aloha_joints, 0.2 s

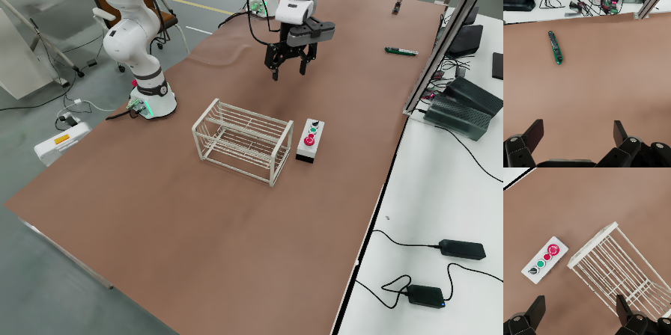R joints 11 7 -7 -99 -5 106 43, 596 -496 354, 2 -10 -99, -60 -80 7, 88. L joints -3 -6 -12 -108 -4 117 -6, 575 372 424, 23 -9 -97, -13 -99 6, 88. Camera 855 -1143 844, -31 50 -81, 87 50 -2
[-0.060, -0.103, -0.217, -1.889, -0.070, 2.036, -0.105, 1.00, 0.199, 0.118, -0.130, -1.735, -0.091, 1.846, 0.749, 1.00]

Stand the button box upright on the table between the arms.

[-0.081, -0.108, -0.246, -1.965, -0.055, 2.160, -0.136, 1.00, 0.221, 0.166, -0.125, -1.733, -0.115, 1.892, 0.894, 1.00]
